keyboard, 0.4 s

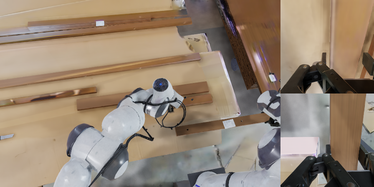R 662 1146 303, 0 100 0, 16 0 -99, 49. L 176 1236 407, 25 97 5, -16 -1 99, 65. Camera 1260, 0 93 36, 100 0 0

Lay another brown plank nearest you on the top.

R> x40 L> x1
